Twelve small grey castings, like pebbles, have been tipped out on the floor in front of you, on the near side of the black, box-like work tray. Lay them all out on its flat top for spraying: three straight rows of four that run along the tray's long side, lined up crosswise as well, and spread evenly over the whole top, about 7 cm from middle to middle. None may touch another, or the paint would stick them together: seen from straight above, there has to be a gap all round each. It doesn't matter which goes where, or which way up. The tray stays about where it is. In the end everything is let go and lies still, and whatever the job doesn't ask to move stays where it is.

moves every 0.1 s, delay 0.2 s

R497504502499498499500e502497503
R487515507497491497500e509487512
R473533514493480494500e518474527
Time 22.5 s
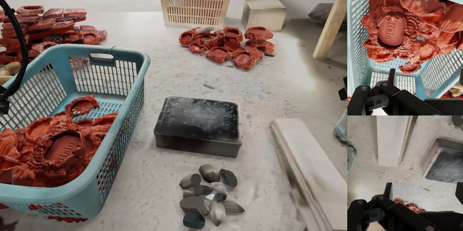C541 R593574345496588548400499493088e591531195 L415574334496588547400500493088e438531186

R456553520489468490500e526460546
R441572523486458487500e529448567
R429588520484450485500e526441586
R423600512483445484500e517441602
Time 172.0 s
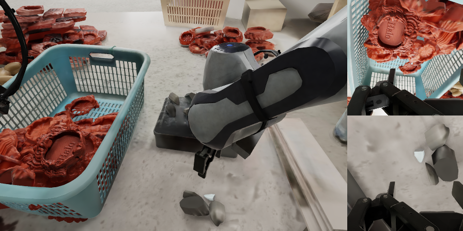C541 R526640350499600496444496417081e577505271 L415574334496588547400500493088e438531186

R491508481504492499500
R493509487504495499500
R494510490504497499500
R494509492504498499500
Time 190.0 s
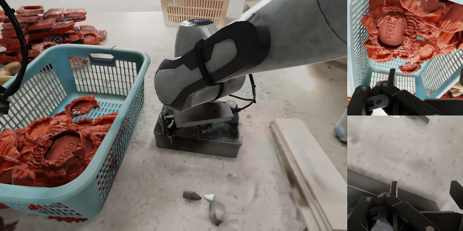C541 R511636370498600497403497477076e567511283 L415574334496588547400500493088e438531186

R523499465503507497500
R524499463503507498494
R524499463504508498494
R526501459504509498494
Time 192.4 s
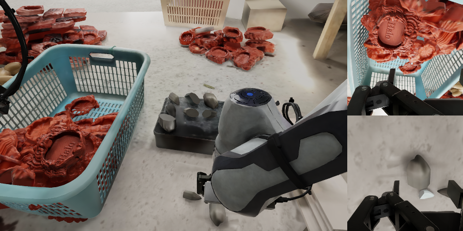C541 R532652331499600498401499511069e581504266 L415574334496588547400500493088e438531186

R500498502
R500498502
R500498502
R500498501
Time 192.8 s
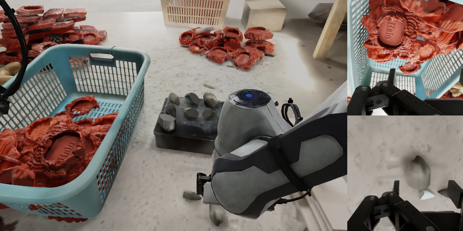C541 R532652331500600498401500512069e581504266 L415574334496588547400500493088e438531186

R499498501
R499498501
hold
hold
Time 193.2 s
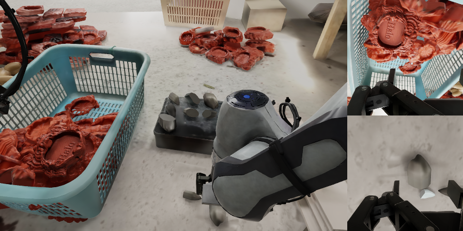C541 R532652331501600499401501512069e581504266 L415574334496588547400500493088e438531186

hold
R500507501501497501500
R500515501501495501500
R500525500500492500500
R502534498499490499500
R501538498498492499500
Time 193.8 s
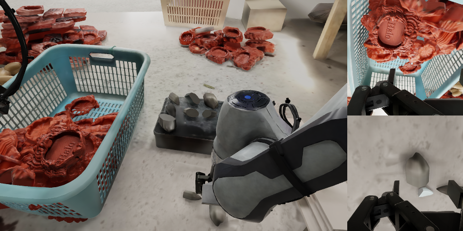C541 R532652332499600501401499511069e580504267 L415574334496588547400500493088e438531186

R501539498498495499500
R500535498498497500500
R499530499
R498523500
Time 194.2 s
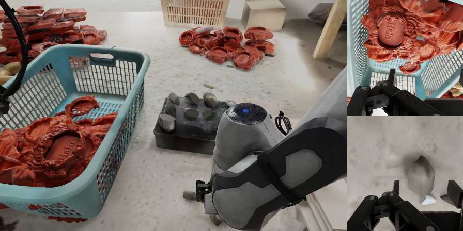C541 R533660332500600502400500505069e575506272 L415574334496588547400500493088e438531186

R498518500
R498513501
R498510501
R498509501
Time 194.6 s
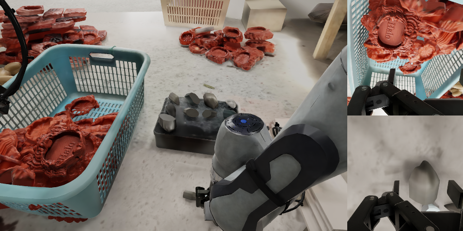C541 R533665331500600501400500504069e571508277 L415574334496588547400500493088e438531186

R499509501
R499508501
R499507501
R499505501
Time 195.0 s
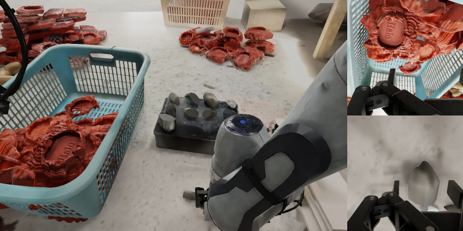C541 R532666331500600501400500503069e570508278 L415574334496588547400500493088e438531186

R499502500
R500500500500500500460
R500498499500500500460
R501497499500500500460
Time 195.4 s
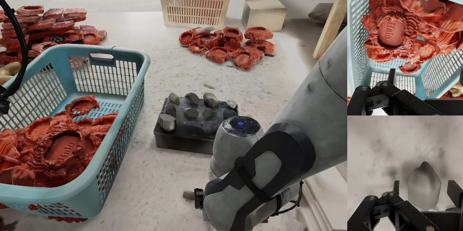C541 R532668332500600500400500503069e568509280 L415574334496588547400500493088e438531186

R501497499500500500460
R501498500500500500460
R501498500500500500460
R501498500500500500460
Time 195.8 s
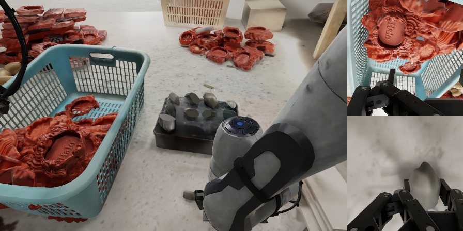C541 R532668332500600500400500503044e568509280 L415574334496588547400500493088e438531186

R501498500
R501498500
R501498499
R501498499
R501492499
R501487499
R501477499
R502469498
R503458497
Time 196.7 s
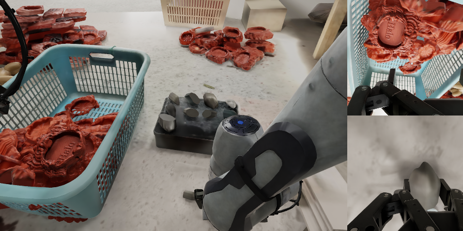C541 R532667332500600500400500503044e569509278 L415574334496588547400500493088e438531186

R503450497
R504447497
R505446497
R507462498
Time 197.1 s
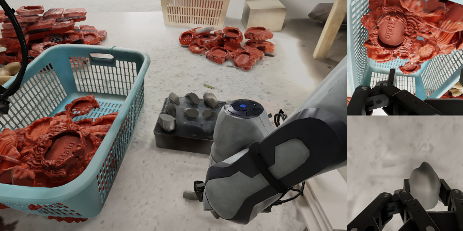C541 R531657332499600499400499502044e576506271 L415574334496588547400500493088e438531186

R508478499502501498490
R509492500502501497490
R510501500501502496490
R510503500501502496490
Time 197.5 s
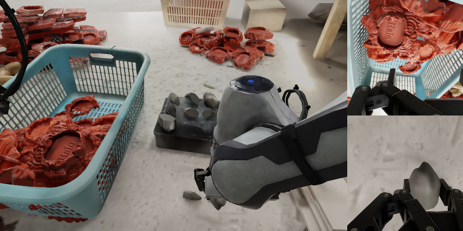C541 R530645332497600499400497502044e585503261 L415574334496588547400500493088e438531186

R509503501501501496490
R508502502501501497490
R506501502
R503500502
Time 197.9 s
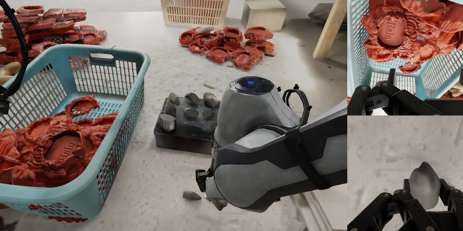C541 R531645331499600500400499503044e586503260 L415574334496588547400500493088e438531186

hold
hold
hold
hold
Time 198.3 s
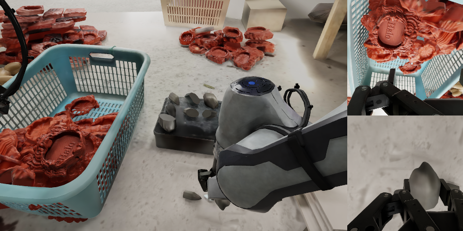C541 R533645332500600500400500503044e586503260 L415574334496588547400500493088e438531186

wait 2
R496495508500508500490
R495491517500516500490
R492486528500523500490
R491483536500526500490
R488484543499527500490
R487487547499527500490
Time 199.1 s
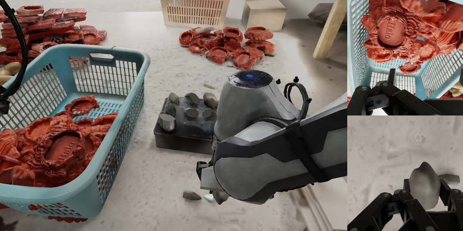C541 R532642335500600501402500519044e585503261 L415574334496588547400500493088e438531186

R488494538498520500490
R486498539498518500490
R485499541498519500490
R485500538498518501490
